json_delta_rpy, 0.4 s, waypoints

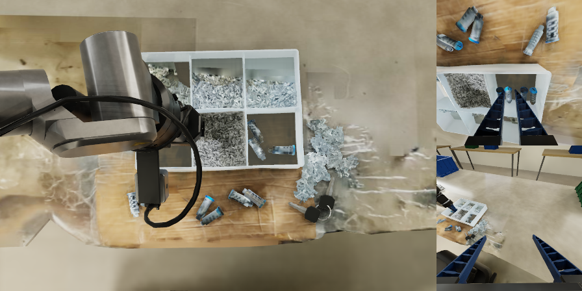R 241 -413 239, 75 31 -59, 39 -92 0, 101. L 345 72 21, 0 -14 -99, 0 99 -14, 19. Camera 190 -2 893, 15 0 -99, 2 -100 0

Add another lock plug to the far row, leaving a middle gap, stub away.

{"left": {"position": {"x": 0.3, "y": -1.2, "z": 0.9}, "grip": 0.13}}
